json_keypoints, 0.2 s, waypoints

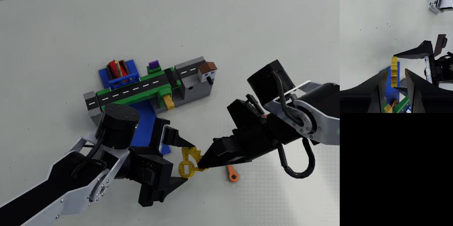R 217 -98 130, -6 72 -69, -9 69 72, 31. L 235 -60 103, -3 -80 -60, 79 -39 48, 68. Camera 109 2 636, 41 -9 -91, -22 -98 0
{"right": {"points": [223.4, -184.3, 212.8, 219.0, -115.3, 111.6, 214.2, -80.6, 148.0]}, "left": {"points": [237.9, 35.0, 175.7, 269.5, -77.7, 124.3, 200.1, -43.2, 81.9]}}

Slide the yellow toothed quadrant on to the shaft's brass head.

{"right": {"points": [223.1, -179.1, 206.8, 218.0, -109.8, 105.8, 213.4, -75.6, 141.9]}, "left": {"points": [237.9, 35.1, 175.8, 253.7, -69.8, 114.7, 215.9, -51.1, 91.7]}}
